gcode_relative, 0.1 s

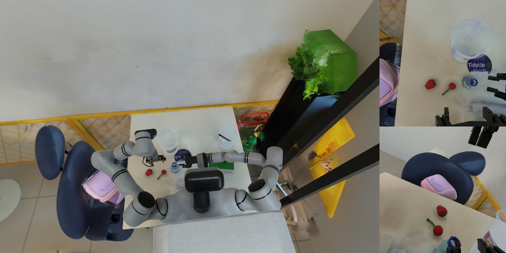R 307 80 136, 18 86 -48, 90 6 44, 37. L 259 204 290, 15 1 -99, 3 -100 0, 64. Camera -148 41 1277, 52 -3 -85, -9 -100 -2

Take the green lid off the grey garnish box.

T1 G91 G1 X2.8 Y-11.1 Z5.0 A-4.2 B-4.1 C5.6 S36.2
